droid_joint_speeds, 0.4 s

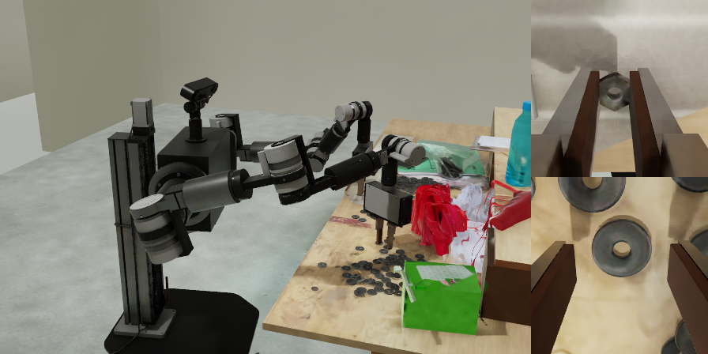R joints 18 84 -4 -41 104 102 -8, 685 -263 30, 0 0 -100, 68 -73 0, 34. L joints -7 107 117 50 134 138 -39, 619 128 32, 0 0 -100, -20 -98 0, 11. Torso joints 318. Base. Head -18 22. Camera 569 -1861 802, -13 93 -34, 99 14 0

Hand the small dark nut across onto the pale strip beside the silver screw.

[-0.02, -0.01, -0.01, -0.03, 0.00, -0.02, 0.02, 0.55, 0.02, -0.02, 0.04, 0.04, -0.05, -0.01, -0.03, 0.92, 0.000, 0.000, 0.000, 0.000, 0.00, 0.00]
